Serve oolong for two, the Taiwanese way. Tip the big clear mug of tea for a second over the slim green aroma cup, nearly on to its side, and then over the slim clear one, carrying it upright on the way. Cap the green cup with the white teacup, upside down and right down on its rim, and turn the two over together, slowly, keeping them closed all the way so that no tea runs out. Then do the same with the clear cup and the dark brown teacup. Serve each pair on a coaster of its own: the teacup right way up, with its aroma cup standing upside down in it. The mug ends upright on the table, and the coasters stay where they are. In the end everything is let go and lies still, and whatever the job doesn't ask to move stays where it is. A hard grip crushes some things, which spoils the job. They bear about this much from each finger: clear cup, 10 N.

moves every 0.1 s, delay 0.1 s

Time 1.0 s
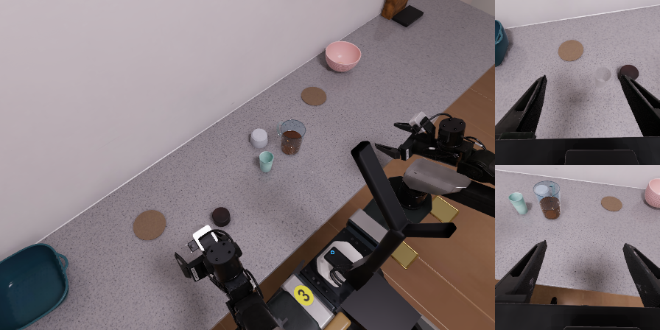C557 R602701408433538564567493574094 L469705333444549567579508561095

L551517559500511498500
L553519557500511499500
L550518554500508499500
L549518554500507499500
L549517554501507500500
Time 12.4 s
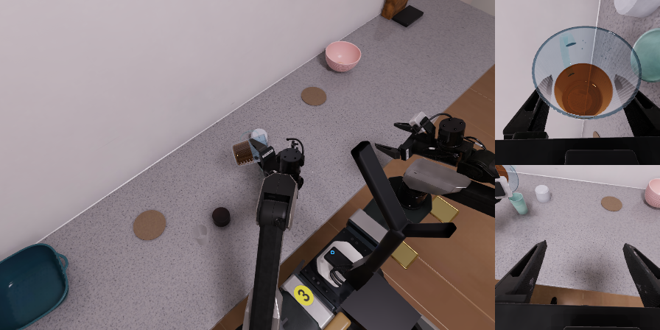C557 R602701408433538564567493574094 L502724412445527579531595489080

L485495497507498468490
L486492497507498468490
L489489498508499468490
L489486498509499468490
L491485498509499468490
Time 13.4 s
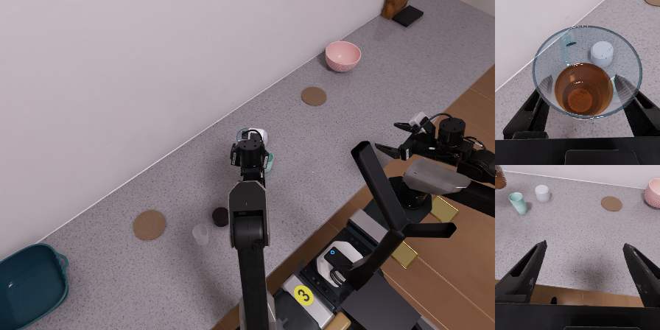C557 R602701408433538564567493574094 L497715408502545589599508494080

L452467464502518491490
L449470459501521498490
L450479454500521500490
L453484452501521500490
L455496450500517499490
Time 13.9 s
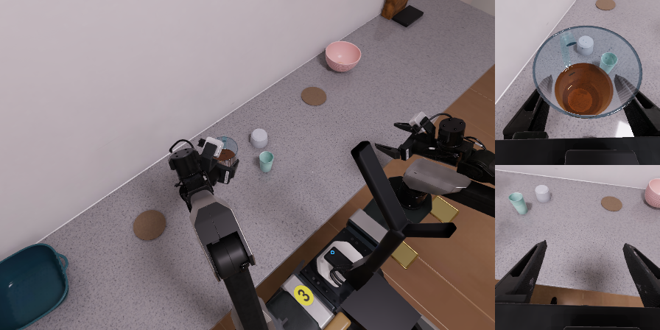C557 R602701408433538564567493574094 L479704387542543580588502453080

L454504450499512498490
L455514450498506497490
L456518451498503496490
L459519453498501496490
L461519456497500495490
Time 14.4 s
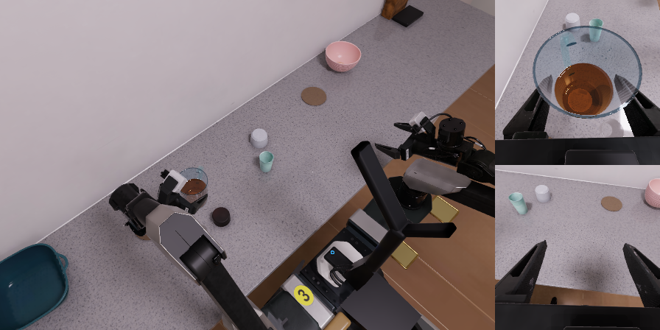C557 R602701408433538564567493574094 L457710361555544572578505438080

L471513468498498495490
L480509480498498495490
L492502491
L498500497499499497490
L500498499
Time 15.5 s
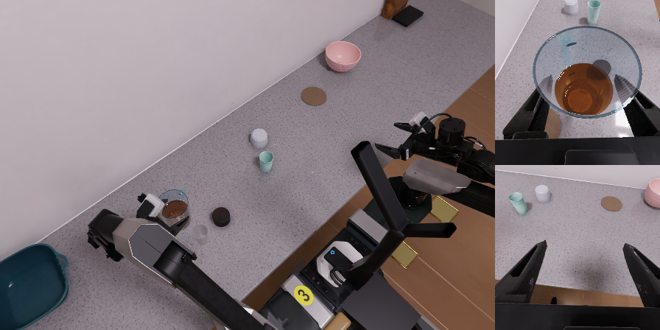C557 R602701408433538564567493574094 L451713354555543571579501438080

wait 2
L499502501501500505490
L498504501503500510490
L498506501506500518490
L499507501507500523490
L501508500508500525490
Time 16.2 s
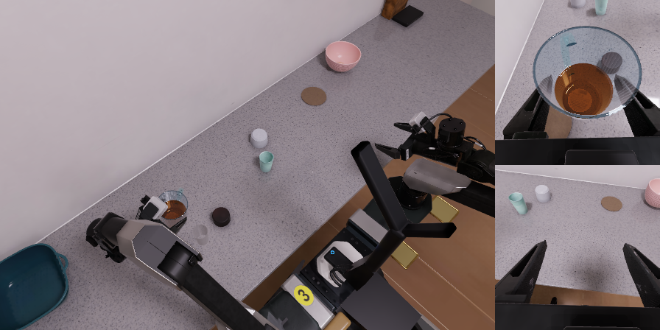C557 R602701408433538564567493574094 L448717354542549576576526441080

L503507500508501525490
L505507500508501525490
L505506500508501525490
L506505500508501526490
L506505500508501526490
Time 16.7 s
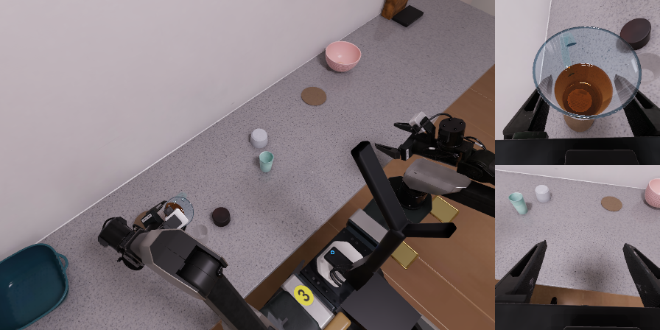C557 R602701408433538564567493574094 L448721354520552583556563447080

L507503499509501526490
L508503499509500526490
L509501499508500526490
L510500499508501526490
L509497499508501526490
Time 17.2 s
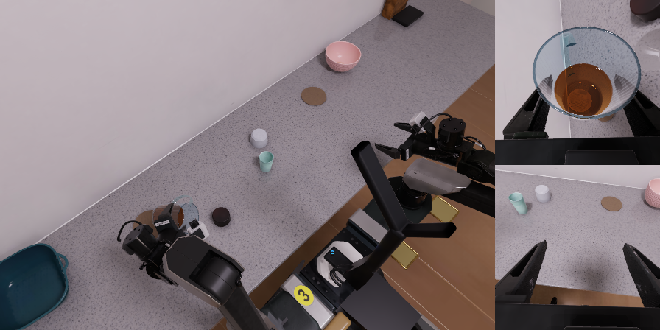C557 R602701408433538564567493574094 L451722353498544590523588457080

L509497499508501526490
L508495499507501521490
L507497499505500515490
L503498500503500508490
L502498502502500504490
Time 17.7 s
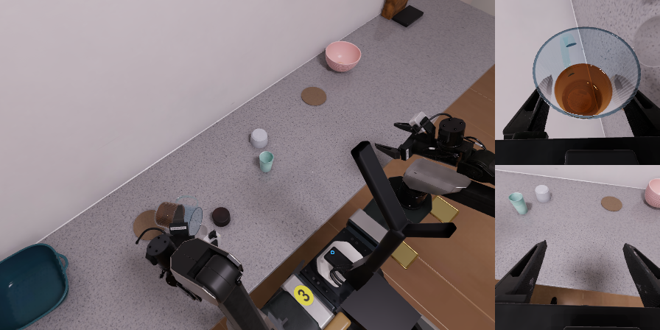C557 R602701408433538564567493574094 L453721352489535593500593465080

L500498502
L500498502
L499498502
L499497502
L499497502
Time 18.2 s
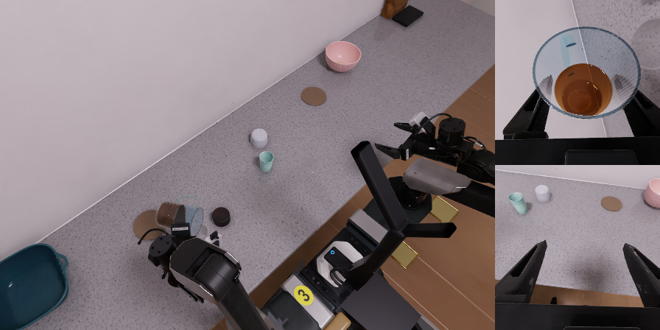C557 R602701408433538564567493574094 L454721352489534593498594465080

L499498501
hold
hold
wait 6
L498501501497500493490
L496503501495500486490
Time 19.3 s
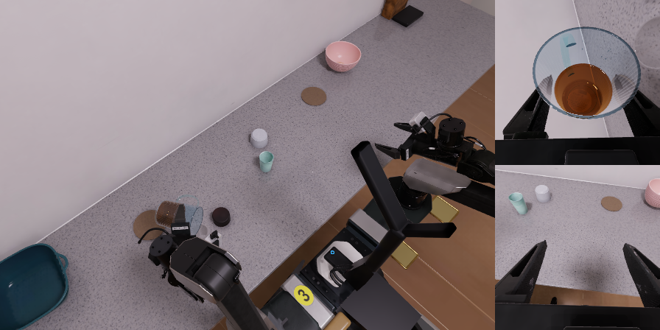C557 R602701408433538564567493574094 L453722353490536593501593464080

L493500502493500477490
L490499502491500471490
L488494502491499469490
L488492503491499469490
L490493502490500468490
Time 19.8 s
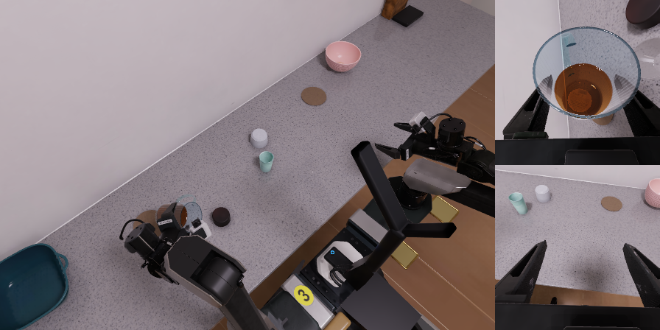C557 R602701408433538564567493574094 L451721354515551585547572449080

L491493501489500467490
L493490500489499467490
L495489500489499466490
L495492507490498466490
L492495513490496466490
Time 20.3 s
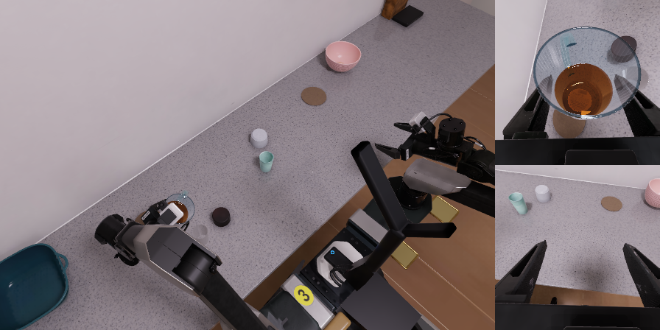C557 R602701408433538564567493574094 L449717355541550576575529440080

L486505529492493472490
L481513542495490478490
L479517554499489490490
L478518558501488497490
L480514561502488500490
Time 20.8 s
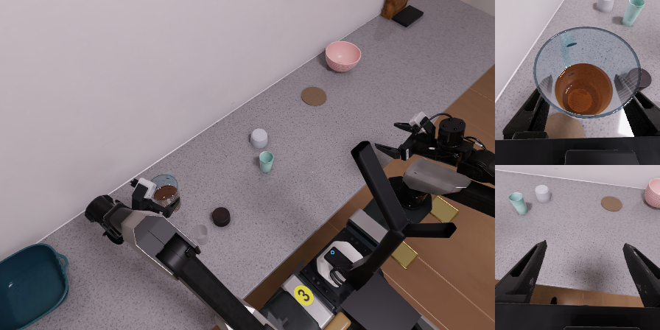C557 R602701408433538564567493574094 L436722379536543582591500459080

L482513562501487500490
L487520551500490500490
L491524540501493500490
L496530519500497499490
L500532506
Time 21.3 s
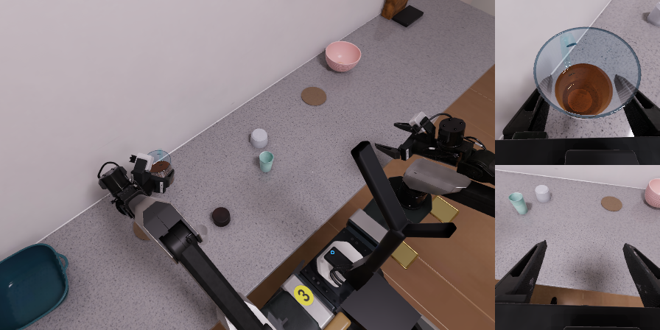C557 R602701408433538564567493574094 L430733399524543587596501473080

L502524499
L502516498
L501506498
L501504498
L501504498
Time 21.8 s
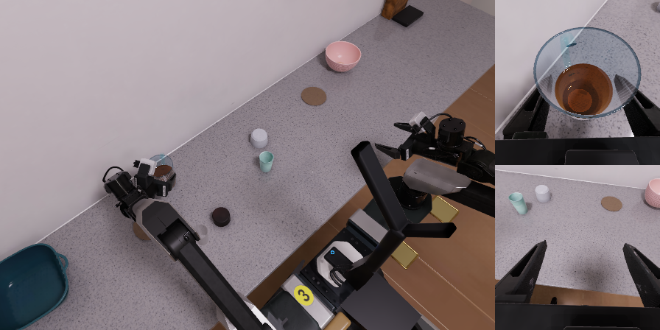C557 R602701408433538564567493574094 L430737399524542587596501473080

L501504498
L501504498
L501504498
L501504498
L501503498
L501503499
L501502499
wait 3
R495501506499500499500 L500500500500500500515
R489501512498500498500 L500500500500500500515
R483504517496500496500 L499498495500499500512
R480506520494500495500 L497496489
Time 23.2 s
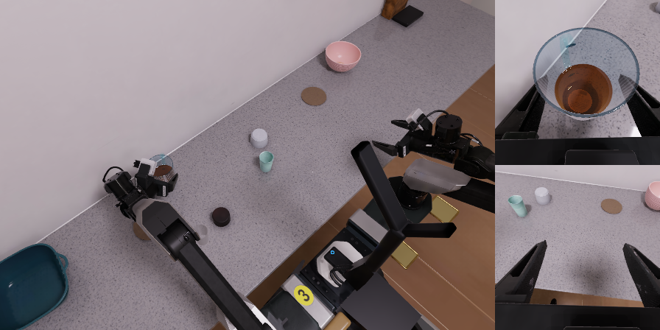C557 R597700412433539563566493575094 L431737398525542587596501472093

R478507525493501493500 L493488477
R475507528493500493500 L487481466
R463511533491497492500 L485477462
R455514539490496490500 L485476462
R445525531490489489500 L490480473
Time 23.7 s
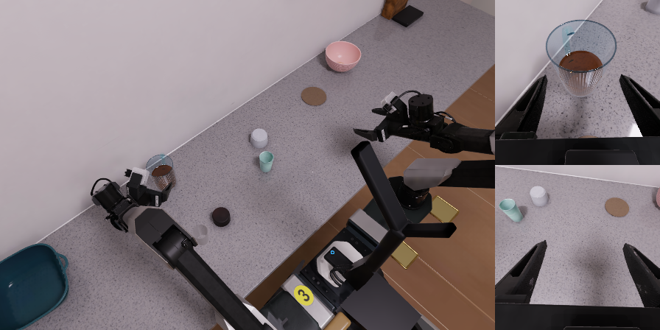C557 R584702426436551558565494576094 L427730384525542587596501472093

R440533520491482491500 L492484482
R439539513492479491500 L497492492
R441541512492479490500 L499496497
R440538512493479491500 L499498499
R440538512494480491500 L498498500
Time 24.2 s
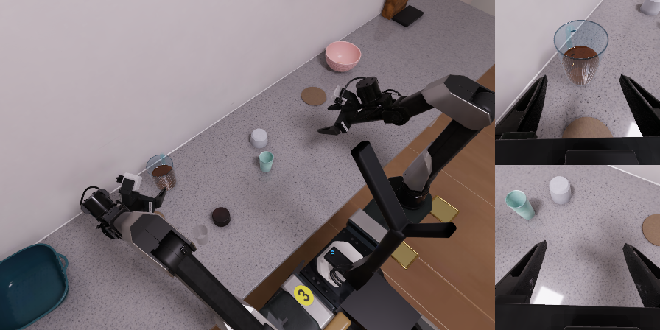C557 R552716434428565526531496595094 L425726380524542587596501473093

R440539512495480491500 L499498500
R439539511496479490500
R443537511497480491500
R446534510497482492500
R462527508497488494500
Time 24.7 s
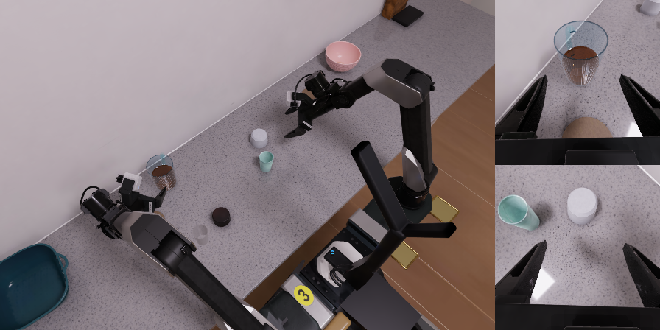C557 R527729439433574501499498600094 L425726380524542587596501473093

R475519505498492496500
R489511501499496497500
R495504500
R499502499
hold
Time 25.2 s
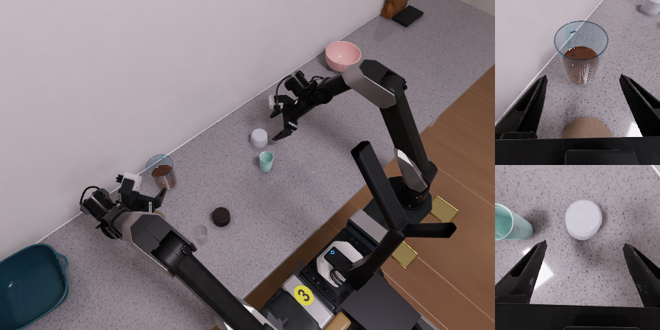C557 R521734441436577495493500600094 L425726380524542587596501473093

hold
R496505500
R492508500
R484516499
R477523499
R476528498
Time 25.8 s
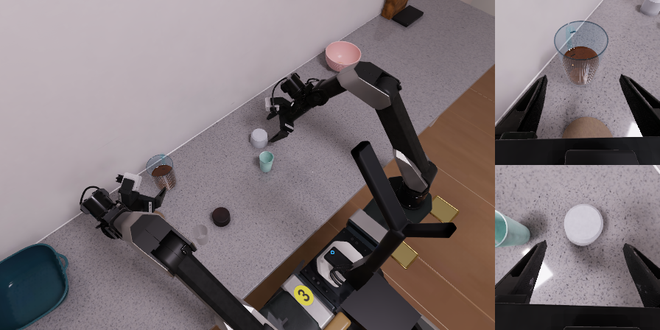C557 R514739441436576495492500600094 L425726380524542587596501473093

R478530497
R484524498
R488517499
R494508500
R498502500
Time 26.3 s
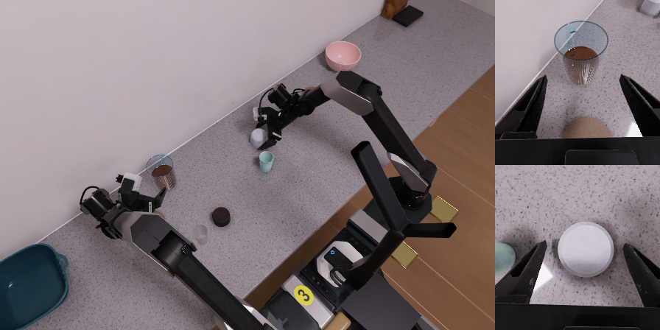C557 R508748440436577494492500600094 L425726380524542587596501473093

hold
hold
hold
R499499501500500500460
R498499501500500500460
R499499501500500500474
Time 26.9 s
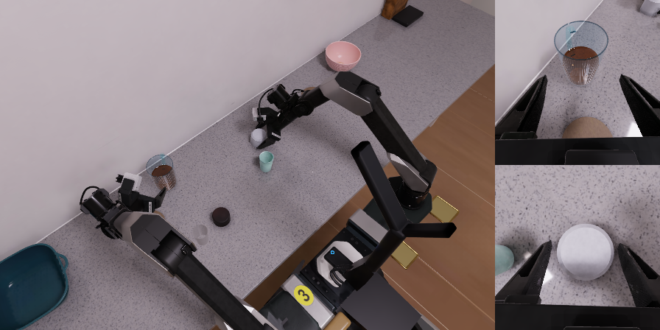C557 R507747440436576495492500600061 L425726380524542587596501473093

R500501500500500500493
R500502500500500500494
R501502500500500500494
R501501500500500500494
R501493499500500500504
R501484499
R504464491500499500500
R505445483501497502500
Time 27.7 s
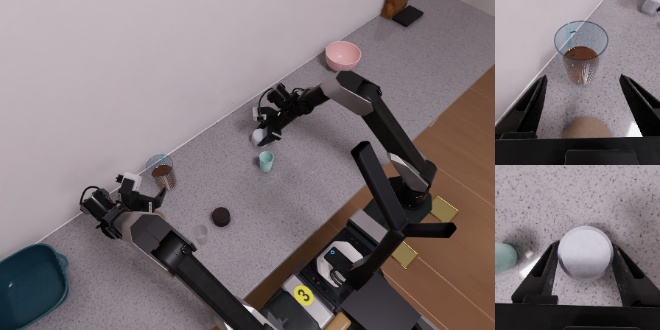C557 R510745439439579493492502600060 L425726380524542587596501473093

R509433471502495504500
R515434463502494504500
R526454452501492502500
R534471446501491502500
R538491448501491502500
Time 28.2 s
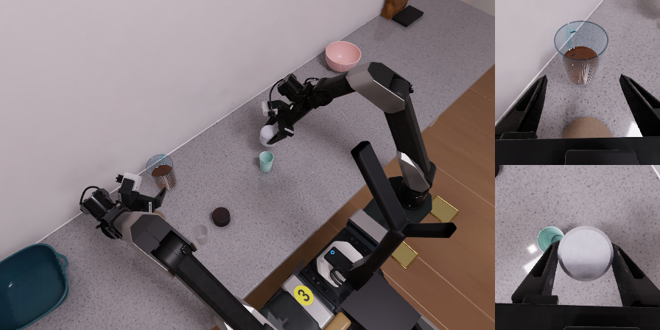C557 R521723417438577486480502598060 L425726380524542587596501473093

R538502452501491502500
R529506466501494501500
R520505478501496501500
R508499491501498502500
R502497497
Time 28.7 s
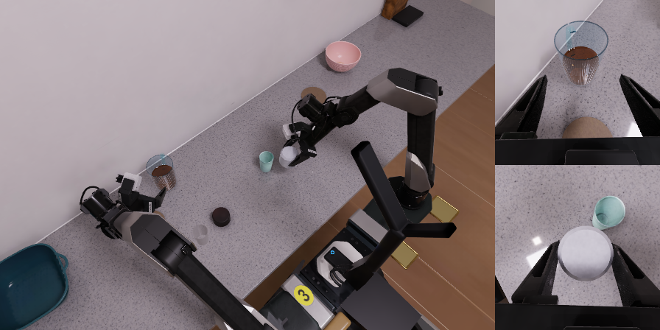C557 R532727404440578481473502596060 L425726380524542587596501473093

R499495500
R499496500
R499496500
R499496500
R499497500
R499498500
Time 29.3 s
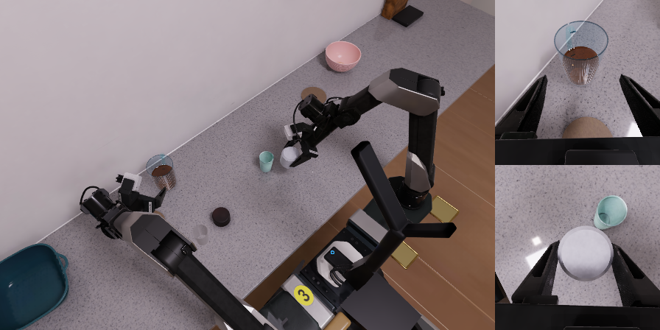C557 R531726404439577482472501596060 L425726380524542587596501473093

hold
hold
R494499502
R488499504
R473500509
R463504513
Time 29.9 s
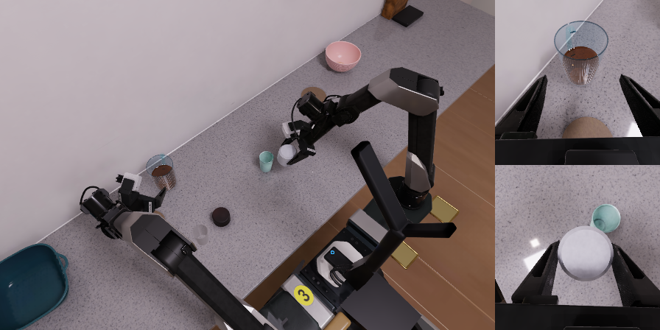C557 R527724406438576482472500596060 L425726380524542587596501473093

R460507514
R463509513
R478514507
R491517503
R500514500
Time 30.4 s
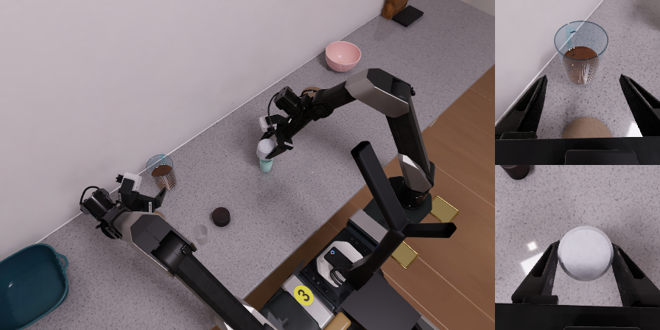C557 R513727411438576482472500596060 L425726380524542587596501473093

R501507500
R500503500
R500503500
R500503500
R500502500
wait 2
R500504500
R500507500
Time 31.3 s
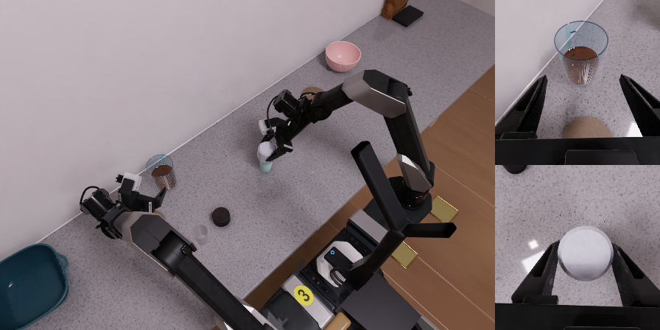C557 R512728411438577482472500596060 L425726380524542587596501473093

R500507500
R501508500
R501508500
R501506500
R501507500
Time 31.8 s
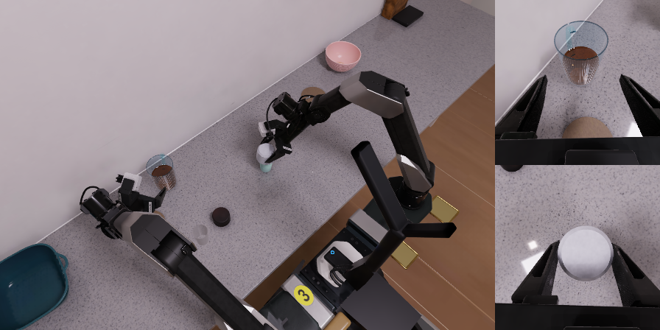C557 R513731411438577482472500596060 L425726380524542587596501473093

R500507501
R501506500
R501507500
R501508500
R501507500
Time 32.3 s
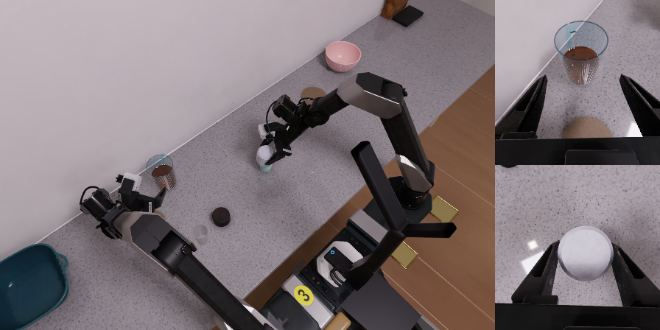C557 R512734411438576482472500596060 L425726380524542587596501473093

R501507500
R500507501
R501506501
R501507500
R501507500
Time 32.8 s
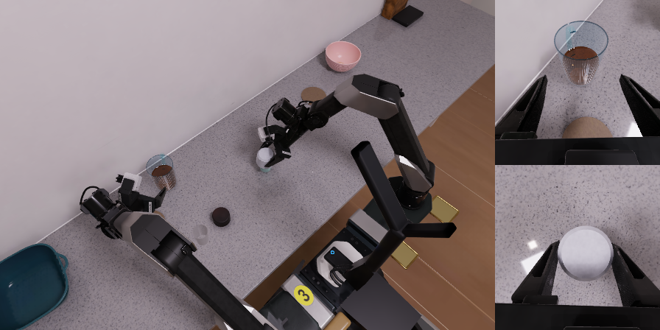C557 R512737411438577482472500596060 L425726380524542587596501473093

R501507500
R501506500
R501506500
R500504500
R501502500
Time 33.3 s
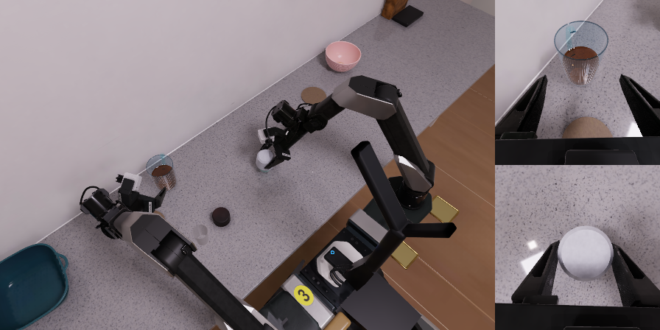C557 R512739411438577482472500596060 L425726380524542587596501473093

hold
hold
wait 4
R501501500500500500520
R500501500500500500520
R500503500499499504514
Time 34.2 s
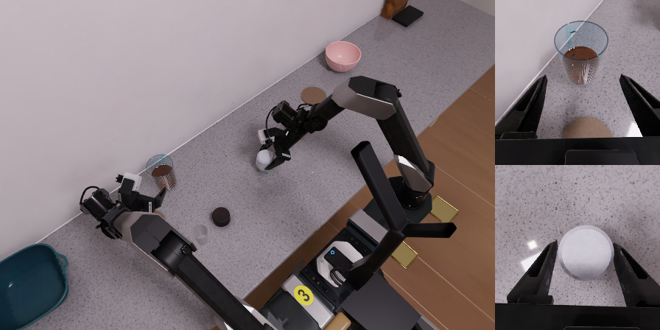C557 R513739410438577482472500596078 L425726380524542587596501473093

R499506500498498508500
R502515500494496515500
R503522501492494521500
R507529503491494522500
R507530503490495521500
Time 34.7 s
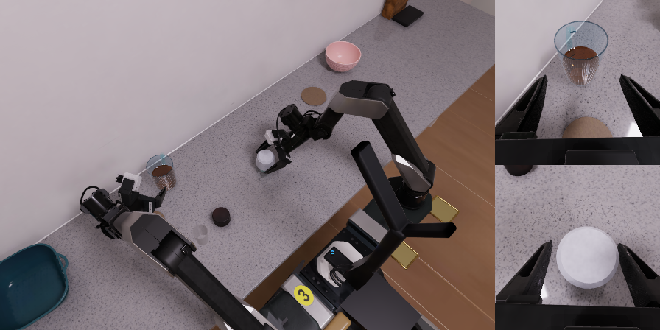C557 R511744410418547467461498592079 L425726380524542587596501473093

R505526502492497515500
R505522502494498509500
R503512500497499504500
R501505501
hold
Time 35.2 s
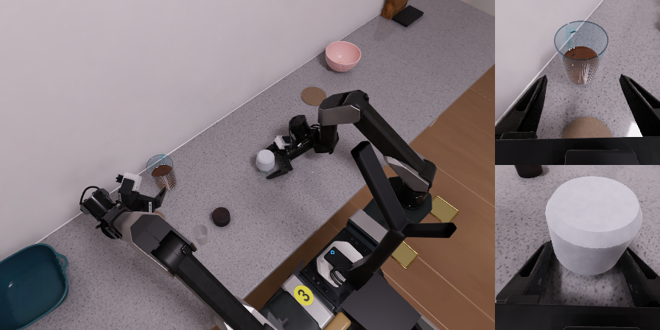C557 R513751410414535461459500591079 L425726380524542587596501473093

hold
hold
hold
R500497502499500500460
R500496502499500500460
R500496502500500500469
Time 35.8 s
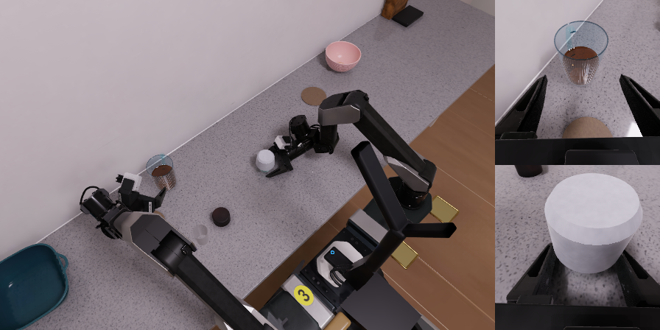C557 R513751411414535462459500591044 L425726380524542587596501473093

R499497501500500501488
R499497501500500501495
R499498500500500500495
R499498500500500500495
R499498500501500501505
hold
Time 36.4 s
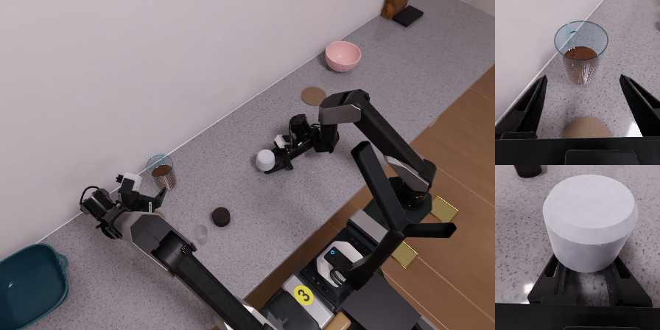C557 R513750411414535462459501591040 L425726380524542587596501473093

hold
hold
hold
R500492500 L503494504502503503500
R499485501 L507488508504505507500
R491471507500499501500 L516473520509510515500
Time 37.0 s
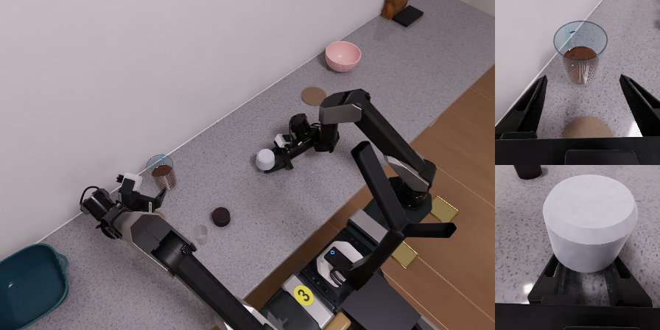C557 R513748411414535462459501591040 L425725380525542587596505471093

R483462513500498501500 L526459531513514522500
R470455523501497502500 L537457538518517527500
R462454530502496502500 L542461540521519530500
R461458531502496502500 L548479537522519530500
R464463529501497502500 L552494534522518529500
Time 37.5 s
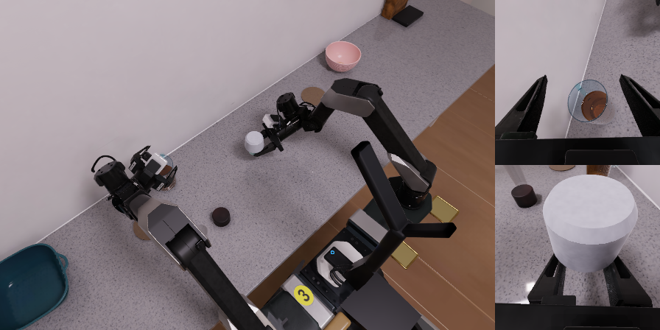C557 R500730421417535457454501589040 L441706397532526591569560459093

R474475521 L556507530523517528500
R483489514500499500500 L558512528524517528500
R493500506 L561520522524516527500
R498503502 L563523518525515526500
R500504500 L562523520523512521500
